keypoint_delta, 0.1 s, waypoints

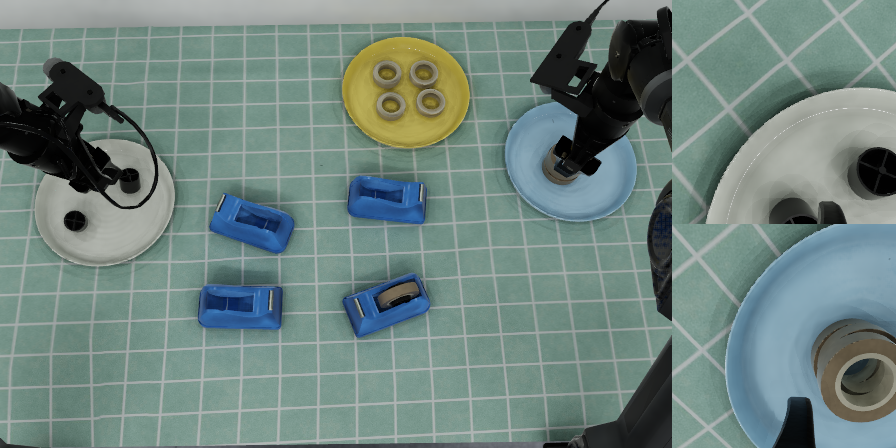R 334 771 407, 1 100 7, 58 -7 81, 72. L -278 780 375, 29 93 21, 76 -9 -64, 45. Camera 858, 3 93 36, 100 -3 0

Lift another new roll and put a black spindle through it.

R501500499496501498501499506 L503500499502501494497501501
